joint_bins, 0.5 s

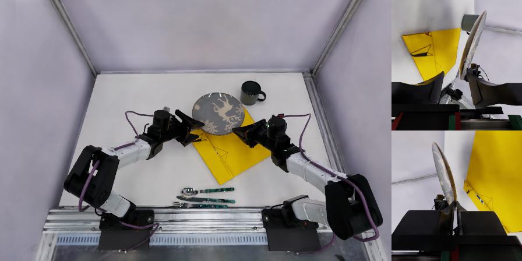R joints 18 70 28 15 -14 82, 314 -120 141, 74 51 -44, -36 -26 -90, 5. L joints -28 87 40 18 19 -80, 323 35 130, 58 -67 -46, 31 -34 89, 65. Camera -169 26 956, 51 2 -86, 0 -100 -2

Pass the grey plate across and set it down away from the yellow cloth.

127 128 127 130 126 128 0 126 138 134 132 126 128 170
